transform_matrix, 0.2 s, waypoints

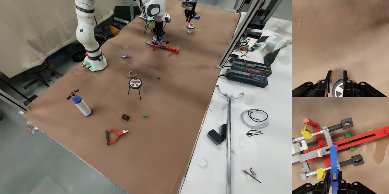R 369 -45 123, 3 0 -100, 97 -22 3, 18. L 527 321 171, 0 0 -100, -93 36 0, 24. Camera 855 -1124 852, -29 49 -82, 87 49 -2
right matrix: 0.224 0.974 0.027 0.369 0.975 -0.224 0.003 -0.045 0.009 0.026 -1.000 0.123; gripper: 0.018
left matrix: -0.355 -0.935 -0.004 0.527 -0.935 0.356 -0.004 0.321 0.005 0.002 -1.000 0.171; gripper: 0.024

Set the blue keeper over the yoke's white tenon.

right matrix: 0.012 0.999 0.030 0.346 1.000 -0.012 0.003 -0.006 0.003 0.030 -1.000 0.114; gripper: 0.000
left matrix: -0.355 -0.935 -0.003 0.527 -0.935 0.355 -0.004 0.321 0.004 0.002 -1.000 0.171; gripper: 0.023
